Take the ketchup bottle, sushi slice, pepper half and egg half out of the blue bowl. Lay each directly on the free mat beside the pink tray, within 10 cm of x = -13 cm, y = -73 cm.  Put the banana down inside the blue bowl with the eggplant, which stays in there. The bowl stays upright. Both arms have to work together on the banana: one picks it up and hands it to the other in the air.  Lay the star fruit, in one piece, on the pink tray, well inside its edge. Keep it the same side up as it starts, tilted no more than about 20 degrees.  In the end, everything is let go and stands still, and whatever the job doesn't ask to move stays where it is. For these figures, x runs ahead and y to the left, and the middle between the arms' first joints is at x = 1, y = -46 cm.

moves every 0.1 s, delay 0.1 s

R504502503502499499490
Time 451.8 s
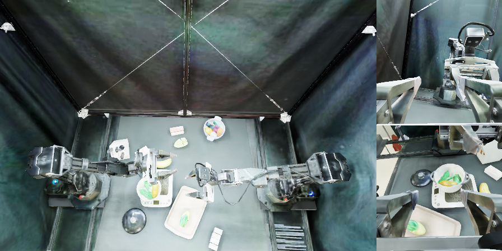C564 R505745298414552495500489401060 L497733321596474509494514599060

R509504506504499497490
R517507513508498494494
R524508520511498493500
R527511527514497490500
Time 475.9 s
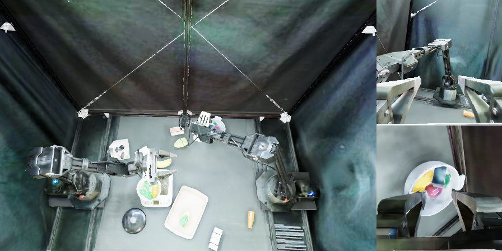C564 R539784386539581544472556422035 L497734321596474509494514599060

hold
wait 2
R503507503
R506513506
R508518509
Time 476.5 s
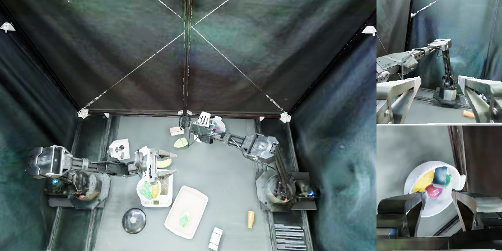C564 R539786386539581544473556422035 L497734321596474509494514599060

R510520510
R508516508
R507511506
R504507504
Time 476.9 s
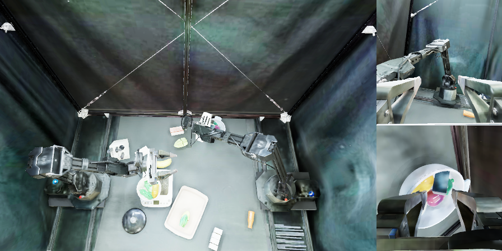C564 R542791389539581544472556422035 L497734321596474509494514599060

R502505503
R501503501499500500494
R501502501499500500494
R501501500499501500488
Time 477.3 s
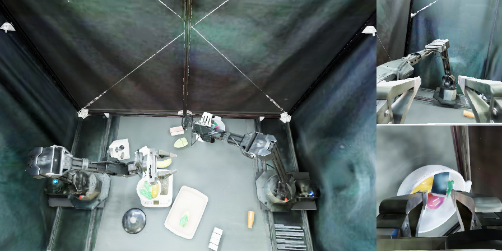C564 R542793390539581544472556422030 L497734321596474509494514599060

R501501500499500500488
R501500501500500500488
R500500501500500500488
R500500500500500499494
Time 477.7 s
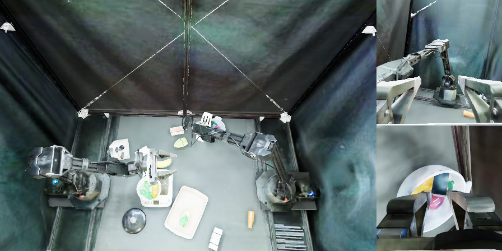C564 R543793390539581543472555422022 L497734321596474509494514599060

R500500500500500499494
R500492498500500500494
R500484496500500501504
R501476492
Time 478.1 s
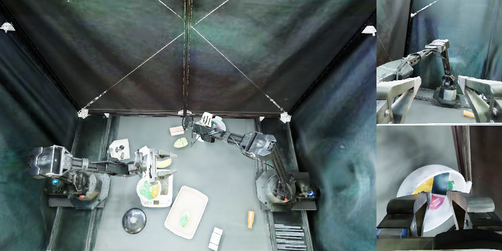C564 R543793390540581543472556422022 L497734321596474509494514599060

R502469490
R500458492501499502500
R497450494501498503500
R495462496501498503500
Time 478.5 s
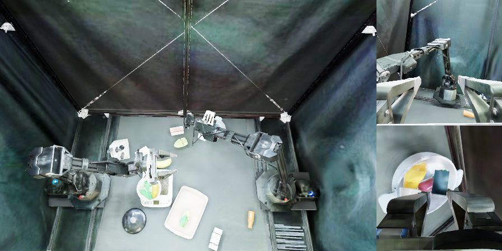C564 R545784388541581543472556422022 L497734321596474509494514599060

R493476498502499503500
R493488498501499502500
R493490498
R493491499501498502500
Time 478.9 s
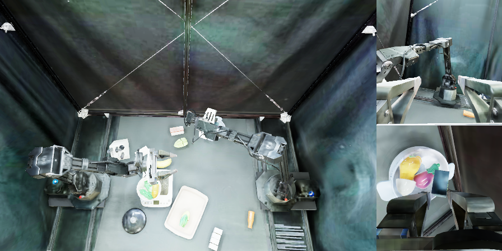C564 R545778388541581543471556422022 L497734321596474509494514599060

R493492499501498502500
R493491499501498502500
R493491499501498502500
R493491499501498502500
R493491499501498502500
R493491499501498502500
R493491499501498502500
R493491499501498502500
R493491499501498502500
R495493499
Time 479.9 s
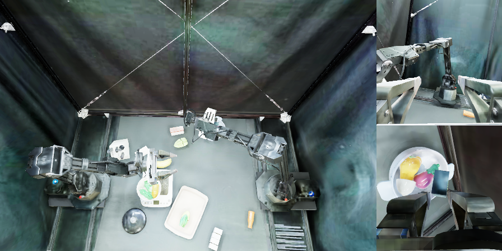C564 R545778388540581543472556422022 L497734321596474509494514599060

R497495499
R499497500
hold
hold
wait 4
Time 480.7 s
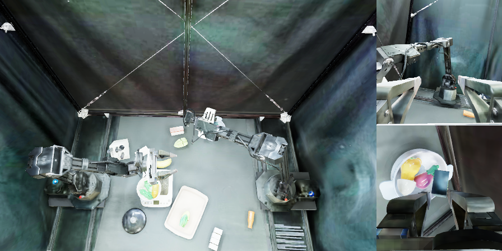C564 R544776387539581544472556422022 L497734321596474509494514599060

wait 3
R501496490500501503500
R502492480500502505500
R504489467500502507500
R505490461499502507500
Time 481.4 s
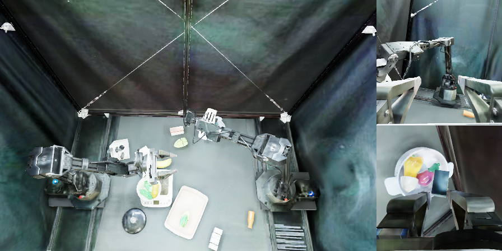C564 R544773382534583544467555423022 L497734321596474509494514599060

R506491460499503507500
R507493459499503507500
R508495459499503507500
R508497457499503507500
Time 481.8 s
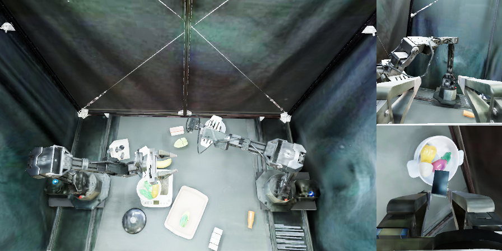C564 R545768368526586543459551424022 L497734321596474509494514599060

R506501470498503504500
R506505469498502504500
R508507466499503505500
R507506458499503506500
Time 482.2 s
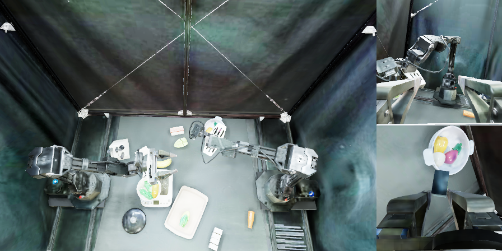C564 R546766357520588542452546425022 L497734321596474509494514599060

R505507469499502503500
R506511470499502503500
R508515466499503505500
R508516459498503506500
